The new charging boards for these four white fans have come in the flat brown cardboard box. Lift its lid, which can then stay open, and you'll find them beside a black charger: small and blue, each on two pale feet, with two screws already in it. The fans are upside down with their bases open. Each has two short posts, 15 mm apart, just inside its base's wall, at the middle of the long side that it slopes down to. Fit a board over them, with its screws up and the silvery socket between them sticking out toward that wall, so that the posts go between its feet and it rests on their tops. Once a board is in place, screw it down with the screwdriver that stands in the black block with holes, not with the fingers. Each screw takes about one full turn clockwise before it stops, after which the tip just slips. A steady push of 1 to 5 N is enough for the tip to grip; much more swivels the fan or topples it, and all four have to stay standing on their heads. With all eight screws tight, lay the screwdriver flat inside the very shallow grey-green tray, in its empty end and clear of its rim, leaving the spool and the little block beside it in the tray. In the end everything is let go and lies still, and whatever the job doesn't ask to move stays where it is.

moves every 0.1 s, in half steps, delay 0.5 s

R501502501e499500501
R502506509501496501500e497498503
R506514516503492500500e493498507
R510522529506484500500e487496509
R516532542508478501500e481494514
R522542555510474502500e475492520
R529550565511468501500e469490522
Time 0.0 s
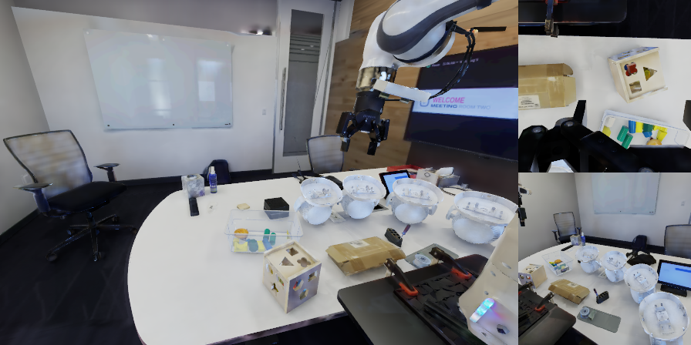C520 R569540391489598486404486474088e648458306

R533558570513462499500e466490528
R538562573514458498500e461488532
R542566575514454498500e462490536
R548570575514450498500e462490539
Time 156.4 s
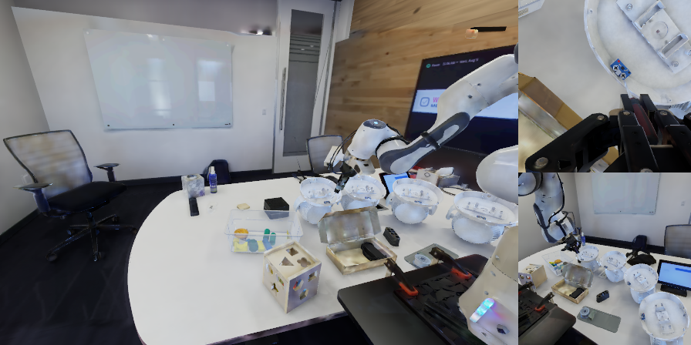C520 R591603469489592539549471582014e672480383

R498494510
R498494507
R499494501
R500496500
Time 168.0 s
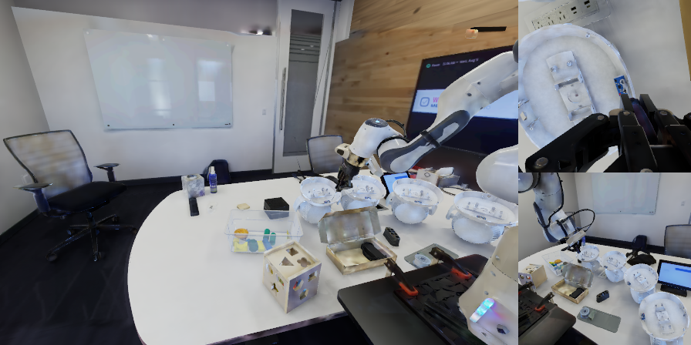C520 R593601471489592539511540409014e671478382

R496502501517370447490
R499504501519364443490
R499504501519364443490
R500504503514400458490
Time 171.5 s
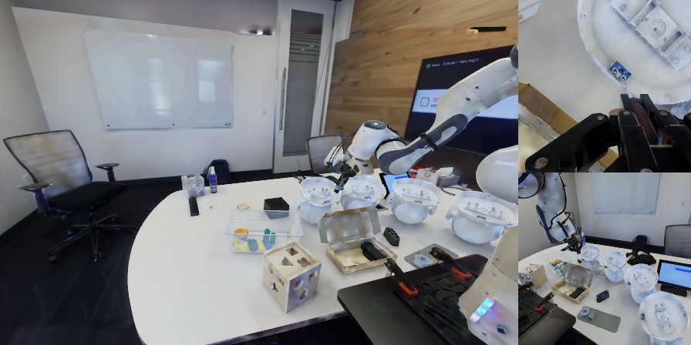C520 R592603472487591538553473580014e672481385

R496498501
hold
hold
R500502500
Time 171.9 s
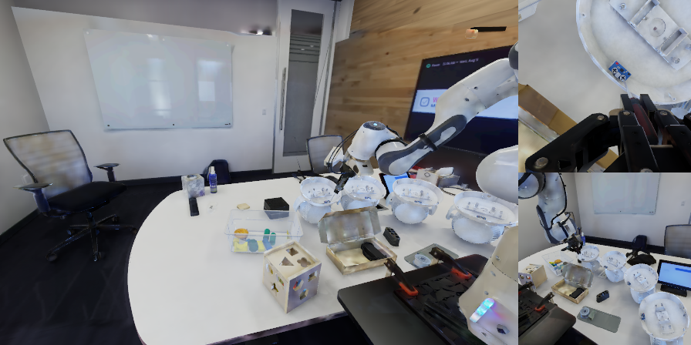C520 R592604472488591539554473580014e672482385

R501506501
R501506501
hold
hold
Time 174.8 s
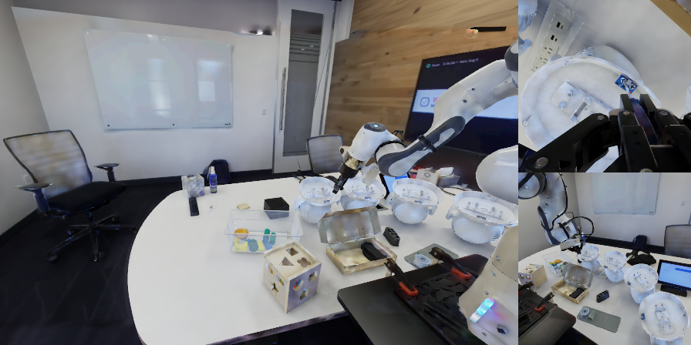C520 R591605472487591539424516437014e671482386

R504500499479644558490
R506500498479644558490
R506500498479646558490
R507500499478648560490
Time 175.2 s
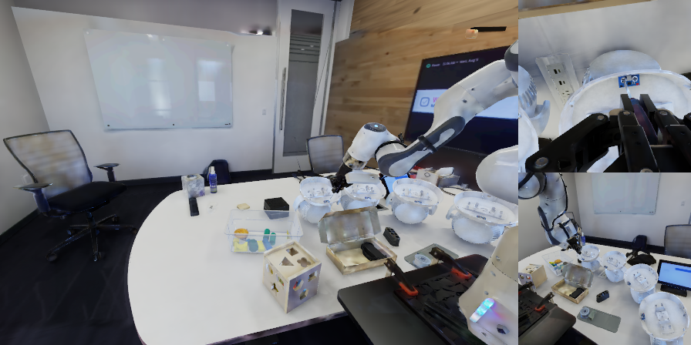C520 R591605472486591539401488493014e671482386

R507500499483608541490
R509500498490568525490
R511478488495534510490
R513456478497516503490
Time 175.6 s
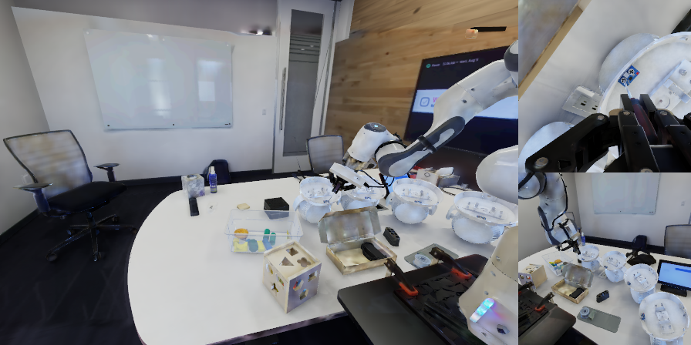C520 R590605473486591539427464558014e671482386

R511460479499502496490
R511472482502490490490
R509492484501482486490
R507502483501478486490
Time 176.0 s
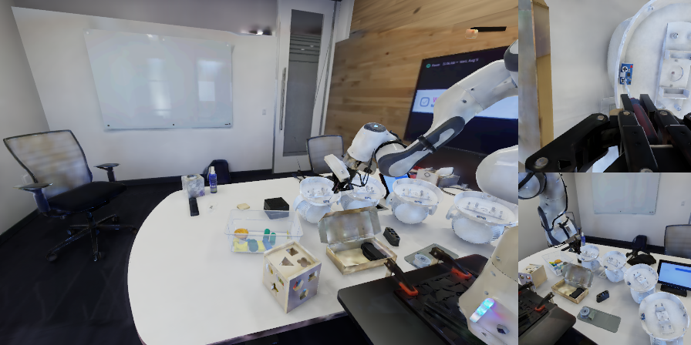C520 R590605473485591539475458587014e671482386

R505504485506442471490
R506502486511406455490
R508502488515380444490
R509502489518368439490
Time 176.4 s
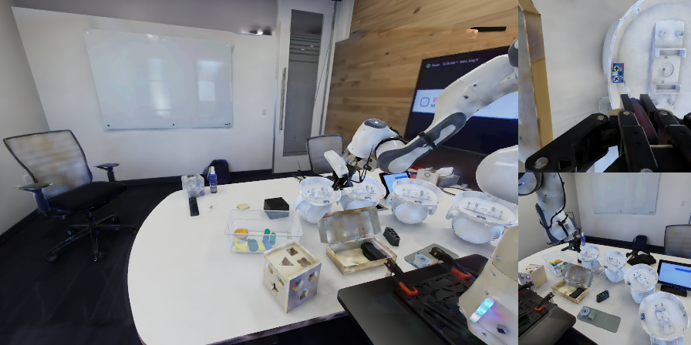C520 R590601473485591540475458587014e670480384

R509502489518362436490
R509502489518360436490
R510502491518360436490
R510502491518360436490
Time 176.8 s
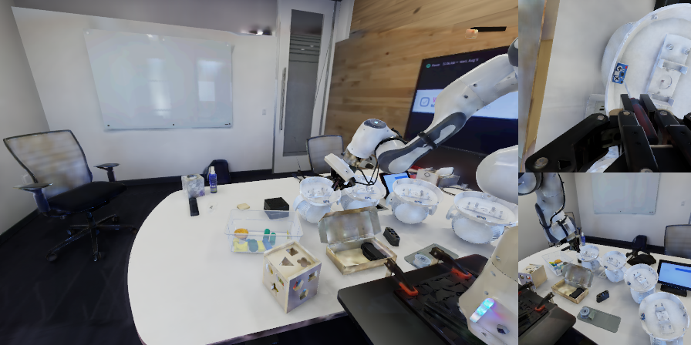C520 R589601472486591540446459573014e670480384

R510502491518358436490
R510502491518358436490
R510500491513398454490
R510500494506438471490
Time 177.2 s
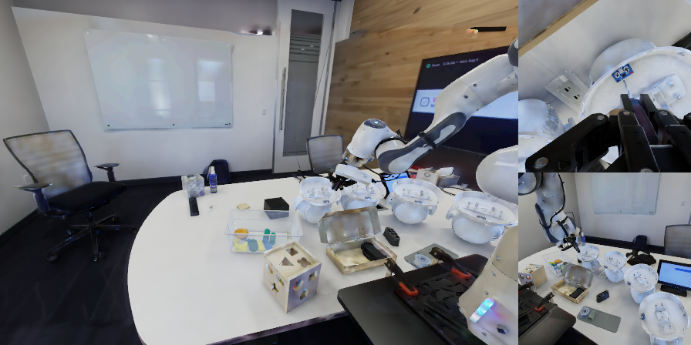C520 R589601472486591540402481508014e670480384

R510498494502470485490
R510498494501484489490
R510498494501492492490
R510496494499494493490
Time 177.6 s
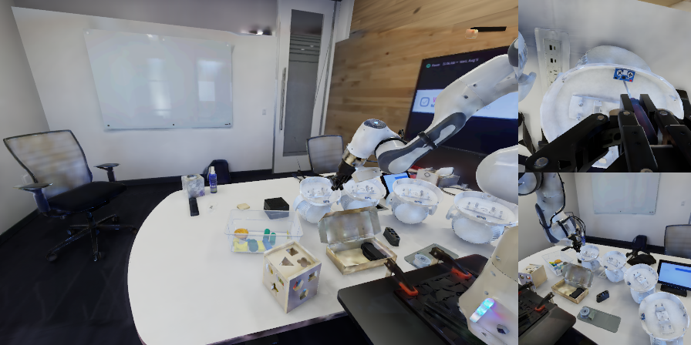C520 R589601472486591539414508450014e670480384

R510498494499496496490
R507500493
R505502493
R502502493
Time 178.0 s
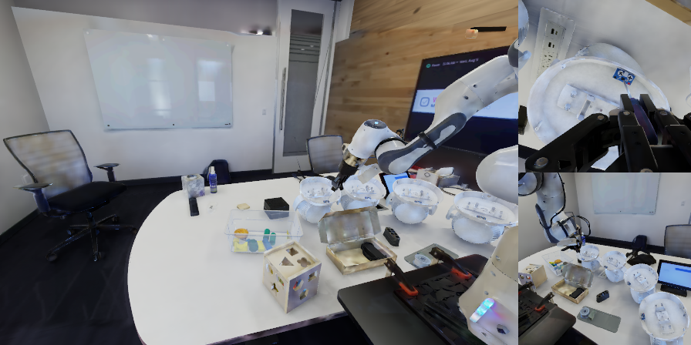C520 R589602472486591539424516436014e671480384

R499502496
hold
hold
hold
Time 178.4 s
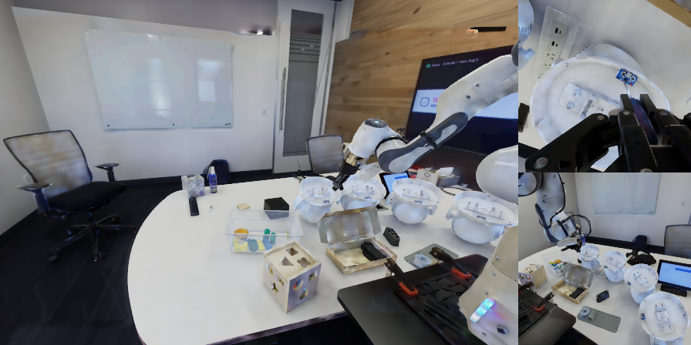C520 R590601472487591539426518435014e672480384

hold
R498504504500502497490e491500505
R494514508e484504515
R492520509502502496490e479506519
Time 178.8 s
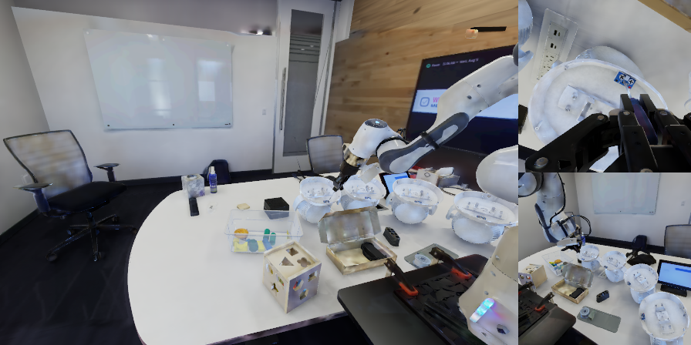C520 R591601471487591539426517434014e672480384

R491518511e481506517
R494512514
R496506517
R499504517
R499504517
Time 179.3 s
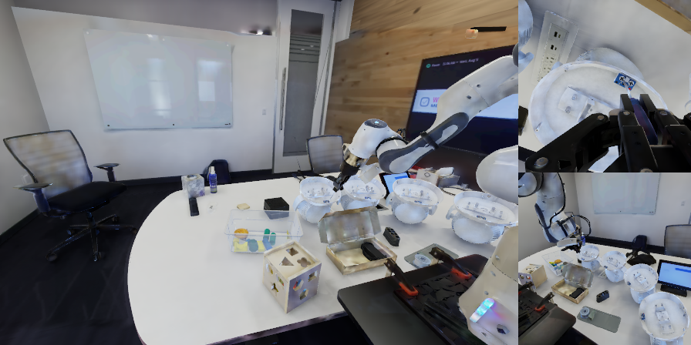C520 R591602471488592538427517434014e672480384

R498504513
R497502508
R497500505
R499500501
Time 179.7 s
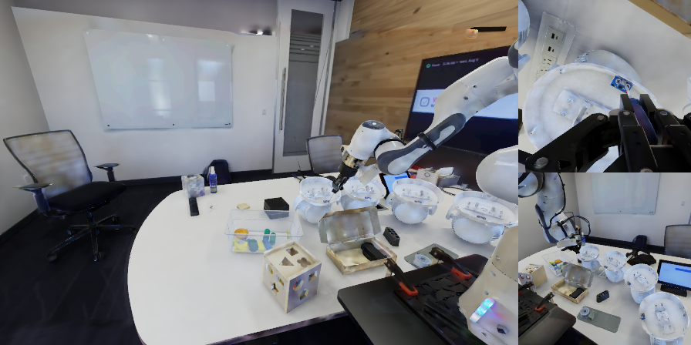C520 R590604470488592538427518434014e671481385

hold
hold
R500504500
R499506501
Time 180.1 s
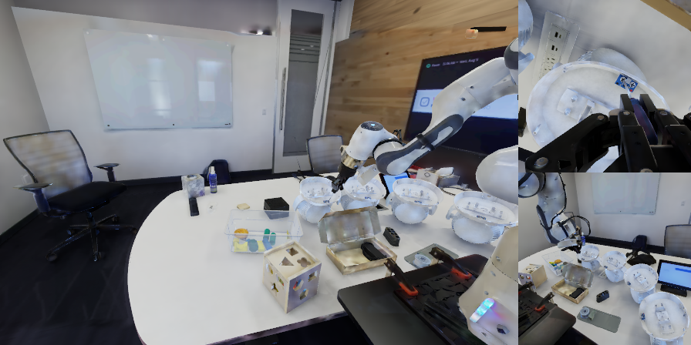C520 R590604472489591539426519435014e670481386

R499506501
R499504501
hold
hold
hold
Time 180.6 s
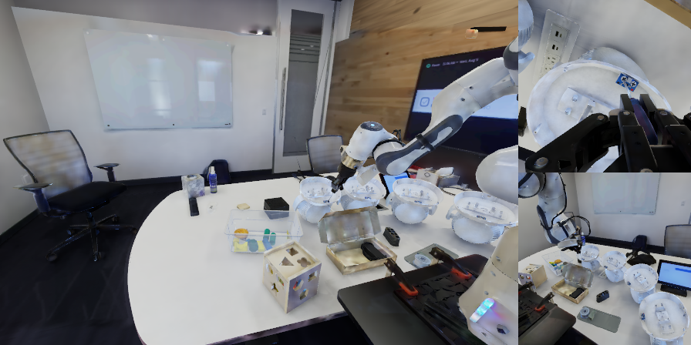C520 R590604472489591539426519436014e670481386

R497502500495542518490
R499500501489580536490
R499500501489574533490
R499502501488592540490
R499502501487604546490
R499502501489588539490
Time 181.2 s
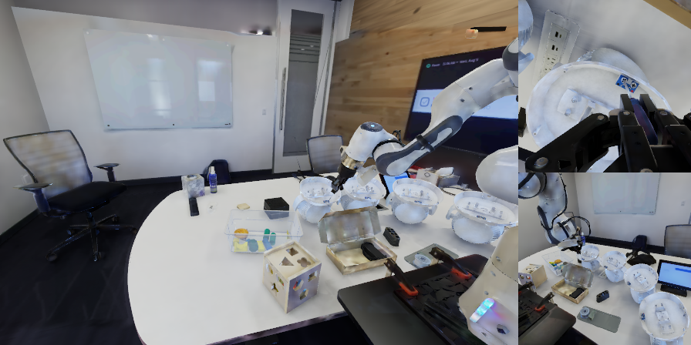C520 R590605472489591539423517439014e670482386

R500500500487598543490
R500500500486608547490
R500500500488586538490
R501500501488596540490
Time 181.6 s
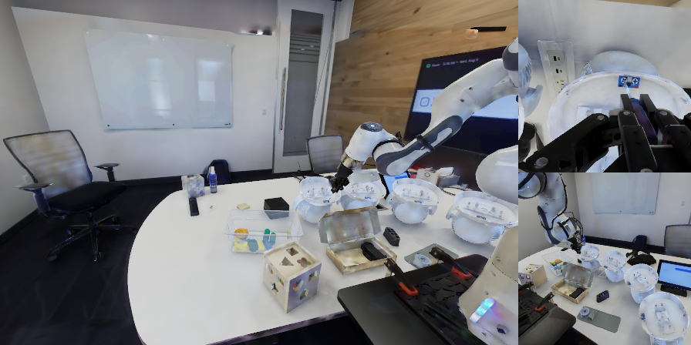C520 R590605473489591539404500473014e670482386

R503502500487608546490
R503502500488588538490
R503502500487600543490
R503502500484614549490
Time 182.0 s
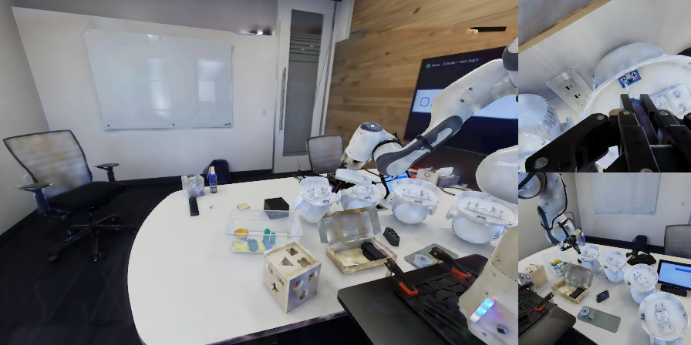C520 R590605473489591539408476530014e670482386

R503502500488590538490
R503502500491556524490
R506478489496528511490
R510456481497514505490
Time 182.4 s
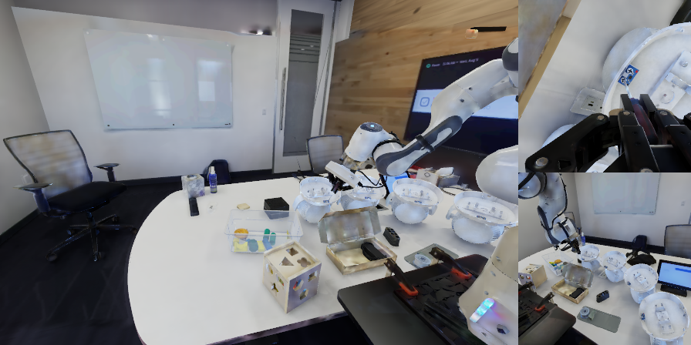C520 R590605473489591539434463565014e670482386

R507460483499500499490
R507472483499490493490
R507492483501482489490
R504504483499478487490
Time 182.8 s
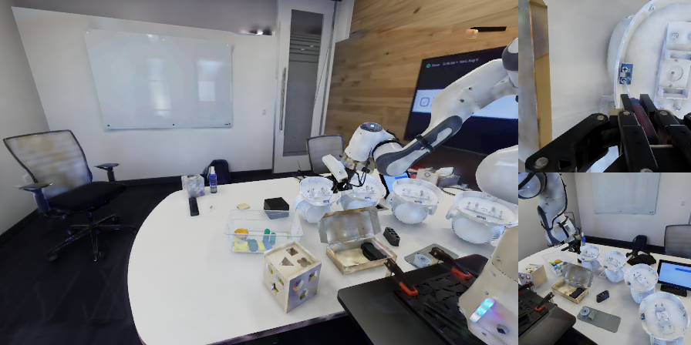C520 R590605473488591540471459586014e670482386

R505504485505440469490
R505502485510402454490
R506502486512380444490
R508502488510404454490
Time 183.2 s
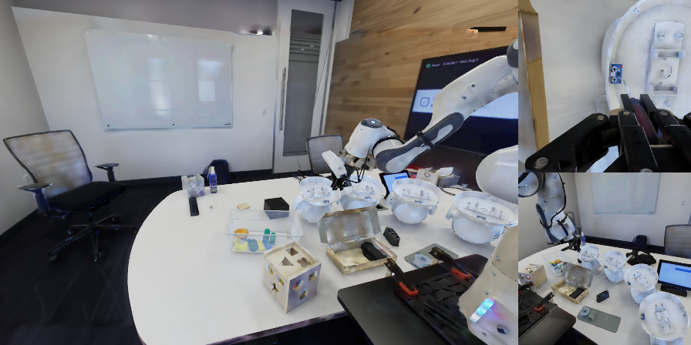C520 R589601474487591540473458586014e670481385

R508502488510396451490
R509502489512388447490
R509502489510408457490
R509502489511398453490
